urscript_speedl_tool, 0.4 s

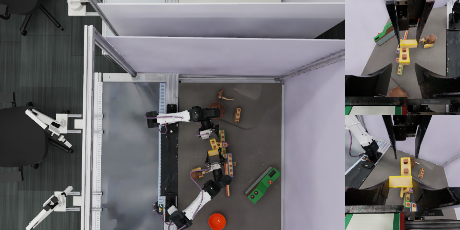R 205 1769 -190, -21 19 96, 94 -22 25, 63. L 195 1747 -99, 33 31 -89, -93 25 -26, 67. Camera 2009, -3 100 2, 100 3 0

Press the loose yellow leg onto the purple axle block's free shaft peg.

speedl(in_tool([0.000, 0.000, 0.000, 0.00, 0.00, 0.00]), a=5) # right
rq_move(193) # right
speedl(in_tool([0.002, -0.001, 0.023, 0.01, 0.00, 0.00]), a=5) # left
rq_move(62) # left
